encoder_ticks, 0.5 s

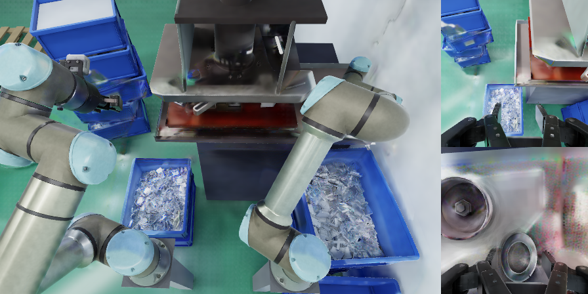R joints 57 -44 77 -123 -91 -27, 689 -535 -126, 0 0 -100, 9 100 0, 66. L joints 70 -132 113 -99 -80 162, 340 320 308, 49 1 -87, 2 -100 0, 52. Camera -114 -21 837, 53 3 -85, 3 -100 -2
2699,1542,2922,648,1018,1740,66,2847,545,3335,924,1142,3895,52

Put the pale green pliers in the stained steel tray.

2662,1395,3036,705,1100,1895,66,2847,545,3335,924,1142,3895,52
